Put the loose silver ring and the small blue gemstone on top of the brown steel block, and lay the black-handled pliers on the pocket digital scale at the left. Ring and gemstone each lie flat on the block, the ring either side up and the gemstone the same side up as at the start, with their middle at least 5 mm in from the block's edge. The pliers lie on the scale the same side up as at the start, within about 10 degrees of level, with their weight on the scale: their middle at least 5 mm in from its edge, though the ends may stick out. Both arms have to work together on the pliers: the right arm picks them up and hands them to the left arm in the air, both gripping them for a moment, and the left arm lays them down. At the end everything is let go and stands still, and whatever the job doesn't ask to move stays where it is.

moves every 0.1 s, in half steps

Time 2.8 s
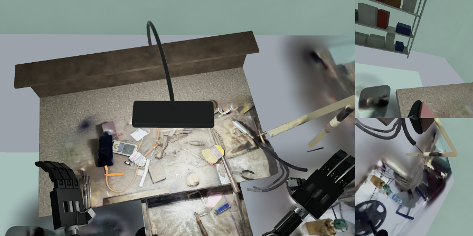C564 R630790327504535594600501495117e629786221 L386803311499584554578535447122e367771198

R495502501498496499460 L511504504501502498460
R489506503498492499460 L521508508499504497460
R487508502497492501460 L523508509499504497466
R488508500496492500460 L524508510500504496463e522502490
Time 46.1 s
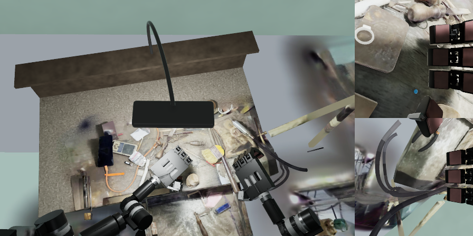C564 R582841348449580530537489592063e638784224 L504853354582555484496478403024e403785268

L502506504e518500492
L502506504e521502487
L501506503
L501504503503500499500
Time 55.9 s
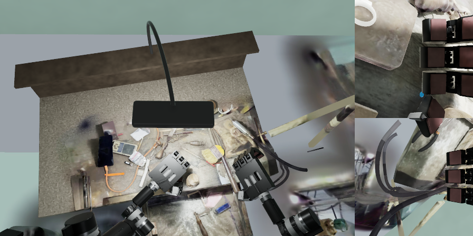C564 R582841348449580530537489592063e638784224 L505859354586550489495488401004e427781265

L502502501
L498502499
L499502497
L499502497
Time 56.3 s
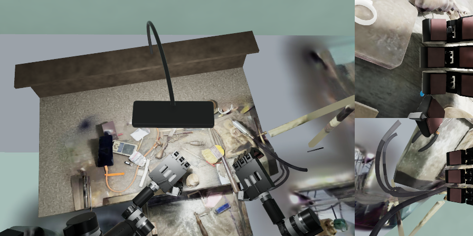C564 R582841348449580530537489592063e638784224 L505859354586550489495488401005e428780265

L498500496
L498500496
hold
hold
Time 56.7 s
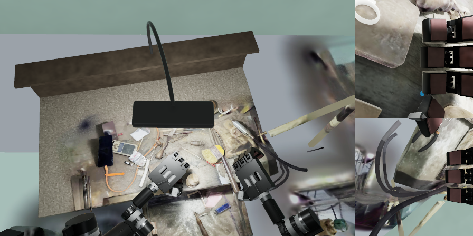C564 R582841348449580530537489592063e638784224 L504859353586550489494488401005e428781264

hold
hold
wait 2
L500500500497500501500
L499502502495500504500
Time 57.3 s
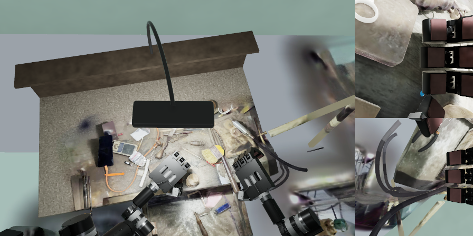C564 R582841348449580530537489592063e638784224 L505860353586550488494487401005e426781264

L496502502497500505500
L499498502497500505500
hold
L496496502
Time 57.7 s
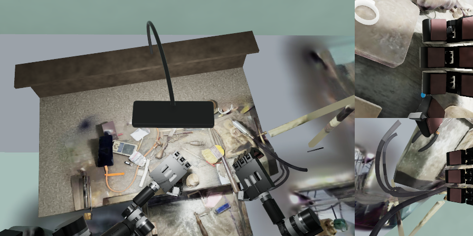C564 R582841348449580530537489592063e638784224 L504860353584552487495485401005e422783263

L496498500
L497498498
L497498498
hold
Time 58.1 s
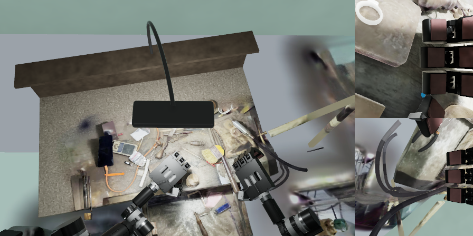C564 R582841348449580530537489592063e638784224 L504860352584552488495485401005e421783262

hold
hold
hold
hold
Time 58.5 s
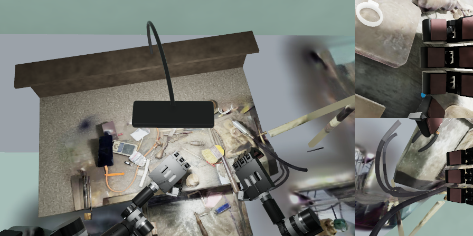C564 R582841348449580530537489592063e638784224 L504860352584552488495485401005e420783262

hold
hold
hold
L500502500
hold
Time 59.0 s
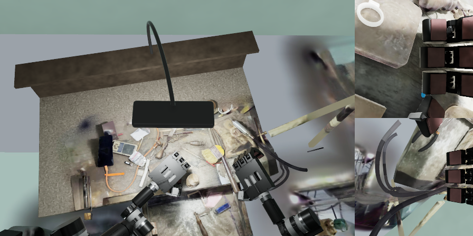C564 R582841348449580530537489592063e638784224 L503860352584552488495485401005e420783262

L500504500
L498506499
L500502500
L500498500
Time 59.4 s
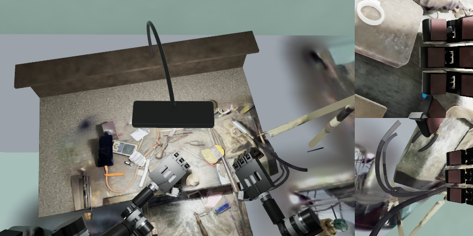C564 R582841348449580530537489592063e638784224 L503861352584552488495485401005e421783262

L500496500
L500494500
L500494500
L498494499
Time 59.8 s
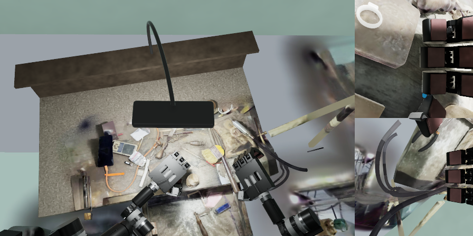C564 R582841348449580530537489592063e638784224 L504859352584552488495485401005e419784262

hold
hold
hold
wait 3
L500494500
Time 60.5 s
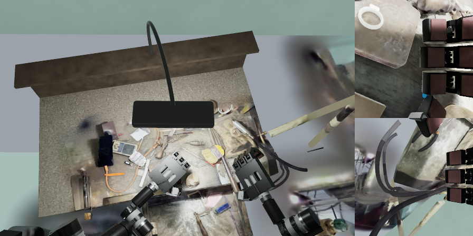C564 R582841348449580530537489592063e638784224 L503859352584552488495485401005e418784261

L500488500
L496482502
L493478505
L483484509e458508505
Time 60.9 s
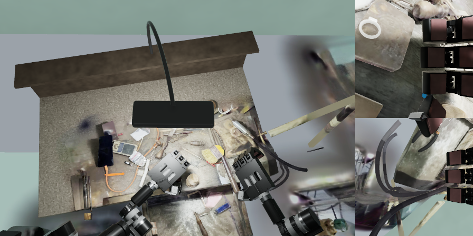C564 R582841348449580530537489592063e638784224 L502855353584552488495485401005e413785260

L477490512e456506511
L475492511
L484496507
L484498507
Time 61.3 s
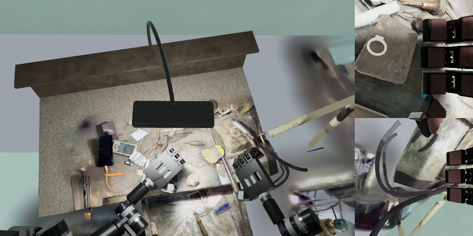C564 R582841348449580530537489592063e638784224 L499854355584552488495485401005e407786261

L480496511
L486498508
L486500508
L481500509
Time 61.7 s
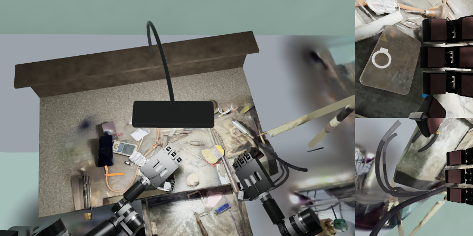C564 R582841348449580530537489592063e638784224 L494853357584552488495485401005e404786262

L480500511
L483500509
L484500507
L484500507
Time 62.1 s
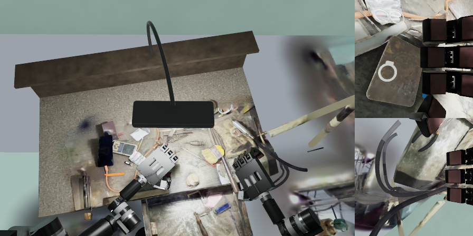C564 R582841348449580530537489592063e638784224 L491853358584552488495485401005e401787263

L486500508
L487500506
L490500506
L490500506
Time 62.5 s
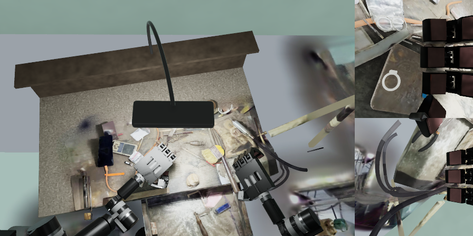C564 R582841348449580530537489592063e638784224 L488853360584552488495485401005e399786264

L491500504
L494500503
L494502503
L494502503
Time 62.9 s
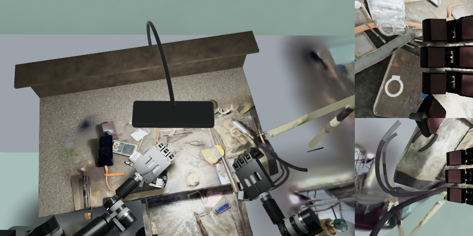C564 R582841348449580530537489592063e638784224 L487853360584552488495485401005e398786265

L494500503
L494500503
L495502501
L495502501
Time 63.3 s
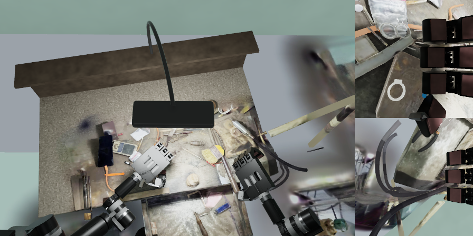C564 R582841348449580530537489592063e638784224 L485853361584552488495485401005e397786265

L496500502
L496500502
hold
L497502501
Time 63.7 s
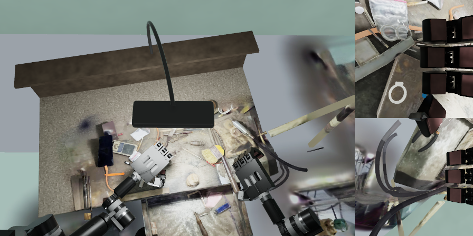C564 R582841348449580530537489592063e638784224 L485854361584552488495485401005e397786265

L495502501
L495502501
L495502501
L495500501
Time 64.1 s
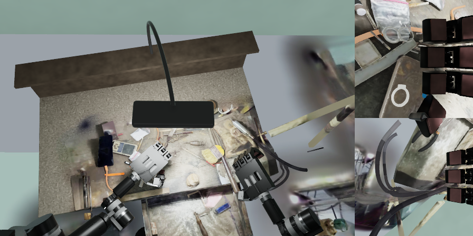C564 R582841348449580530537489592063e638784224 L484854362584552488495485401005e396786266

L496500502
L497502501
hold
hold
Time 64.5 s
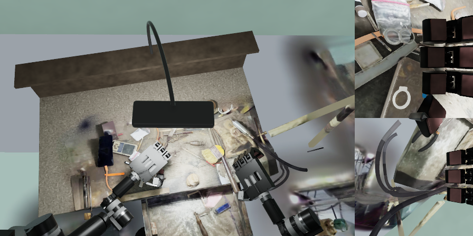C564 R582841348449580530537489592063e638784224 L483854362584552488495485401005e396786266

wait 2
L500502500
L500504500
hold
L500504500
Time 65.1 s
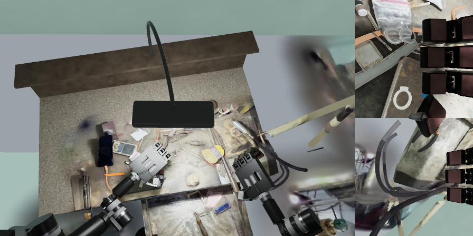C564 R582841348449580530537489592063e638784224 L483855362584552488495485401005e396786266

L500504500
L500504500
hold
hold
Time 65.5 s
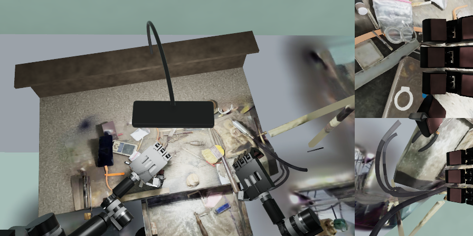C564 R582841348449580530537489592063e638784224 L483855362584552488495485401005e397786266

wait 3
L500502500500500500506
L500500500500500500506
L502498501500500500507
L502500501500500500506
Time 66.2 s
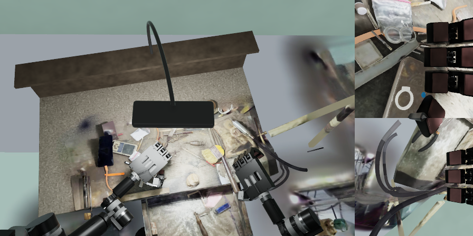C564 R582841348449580530537489592063e638784224 L483855362584552488495485401015e397786266

L502498501
L501496503
L502484504
L503476502
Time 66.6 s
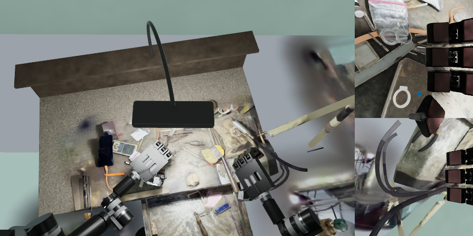C564 R582841348449580530537489592063e638784224 L484853362584552488495485401016e396786266

L502474501
L500474500
L500474500
L500486500
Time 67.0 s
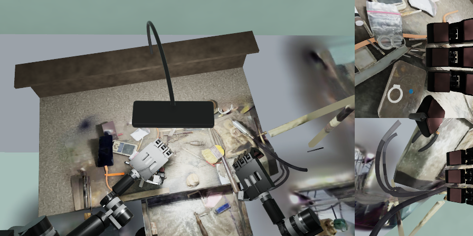C564 R582841348449580530537489592063e638784224 L484847362584552488495485401016e393786265

hold
hold
hold
L496490500501500503532
